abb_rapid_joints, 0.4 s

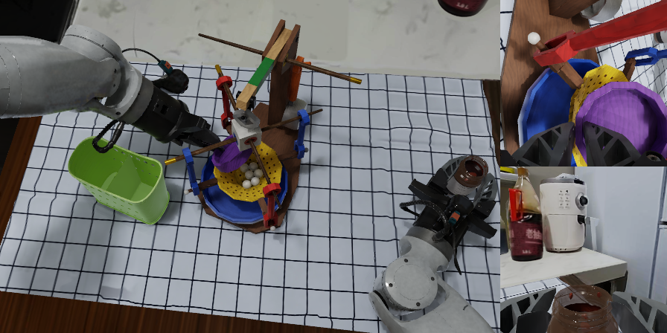R joints -99 -49 59 -100 31 -21 -67, 441 -372 87, 84 -54 1, -54 -84 -1, 46. L joints -23 -60 64 -83 -138 33 -32, 438 74 112, -4 -68 -73, -32 -68 66, 6. Camera 88 -12 806, 42 3 -91, 8 -100 0
T_ROB_R: MoveAbsJ [-98.8,-48.9,58.6,-100.5,30.7,-20.7,-66.7], vmax, fine, tool0;
T_ROB_R: g_MoveTo 45.9;
T_ROB_L: MoveAbsJ [-23.4,-59.7,63.8,-83.2,-138.0,33.1,-31.5], vmax, fine, tool0;
T_ROB_L: g_MoveTo 5.7;

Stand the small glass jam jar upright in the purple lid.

T_ROB_R: g_MoveTo 0.0;
T_ROB_L: MoveAbsJ [-22.9,-61.0,63.4,-83.8,-139.1,32.4,-29.6], vmax, fine, tool0;
T_ROB_L: g_MoveTo 0.0;
